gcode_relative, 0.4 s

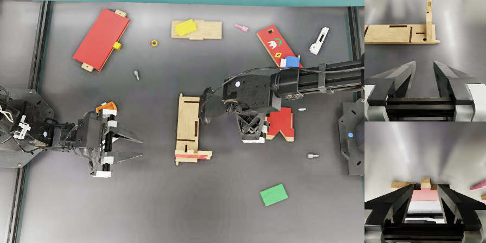R 43 -177 20, -3 -50 -87, 100 -6 0, 33. L -48 136 59, -1 -91 -41, -100 1 0, 25. Camera -173 14 812, 25 2 -97, 3 -100 -1

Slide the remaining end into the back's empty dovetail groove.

T1 G91 G1 X0.1 Y1.5 Z3.7 A0.0 B0.0 C0.0 S34.2
T2 G91 G1 X0.0 Y0.0 Z0.0 A0.0 B0.0 C0.0 S24.3
